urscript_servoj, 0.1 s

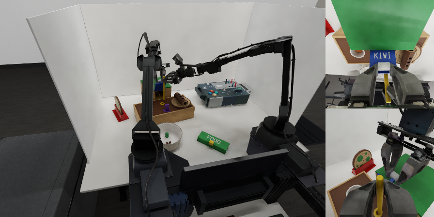R joints 39 19 12 -77 -18 68, 419 136 253, 45 79 -42, 87 -50 -1, 11. L joints -14 44 -48 -8 111 -24, 468 154 229, -32 -5 -95, 13 -99 1, 23. Camera -402 323 664, 79 -17 -59, -21 -98 0
servoj([0.6792, 0.3324, 0.2038, -1.3522, -0.3191, 1.1792]) # right
rq_move(215) # right
servoj([-0.2524, 0.7713, -0.8393, -0.1334, 1.9337, -0.4175]) # left
rq_move(169) # left

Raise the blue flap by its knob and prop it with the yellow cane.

servoj([0.6894, 0.3624, 0.1728, -1.3494, -0.3158, 1.1762]) # right
rq_move(255) # right
rq_move(208) # left
